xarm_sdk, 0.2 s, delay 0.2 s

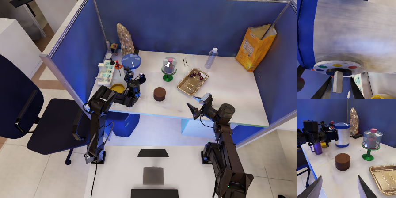R 260 -210 192, 70 70 -13, 70 -71 1, 55. L 501 167 122, 93 36 -10, -4 -16 -99, 29. Camera -172 12 916, 52 1 -85, 1 -100 -1
right.set_servo_cartesian([260.2, -210.0, 191.7, 177.7, -82.3, 47.0])
right.set_gripper_position(533)
left.set_servo_cartesian([500.6, 166.7, 122.3, -95.8, -7.9, -68.2])
left.set_gripper_position(283)

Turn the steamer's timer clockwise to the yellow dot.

right.set_servo_cartesian([260.0, -209.9, 192.0, 177.6, -82.4, 47.1])
right.set_gripper_position(538)
left.set_servo_cartesian([471.9, 148.2, 127.3, -95.7, -8.0, -68.3])
left.set_gripper_position(290)
